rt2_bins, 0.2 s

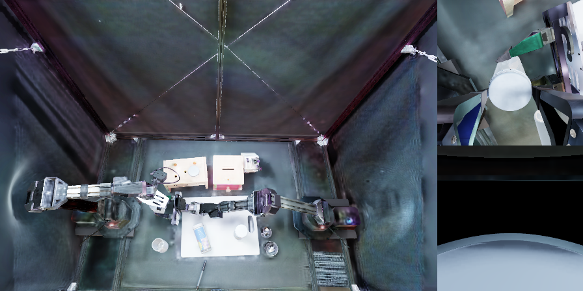R 32 281 63, 5 100 -4, -100 5 0, 49. L 32 278 131, 0 -1 -100, -37 -93 1, 51. Camera -229 18 1237, 45 -2 -89, 1 -100 2

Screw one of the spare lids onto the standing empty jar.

0 128 128 128 128 128 128 77 128 128 127 128 129 83 212
